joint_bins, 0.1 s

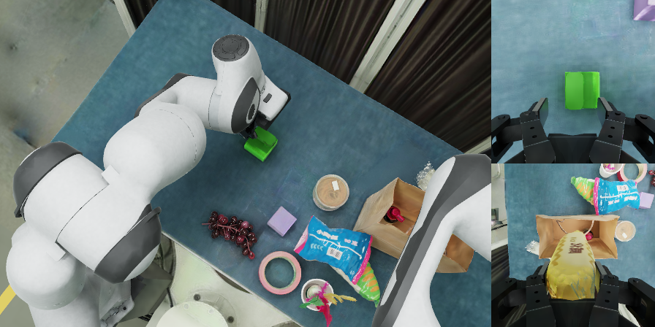R joints -12 -5 9 -102 1 96 124, 530 -279 453, -1 0 -100, -13 99 0, 46. L joints -31 16 25 -129 -33 140 66, 529 161 118, -1 -25 -97, -100 2 1, 55. Camera 202 -32 1377, 18 13 -98, 59 -81 0

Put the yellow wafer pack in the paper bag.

128 128 128 128 128 128 128 139 127 129 128 127 128 130 127 166
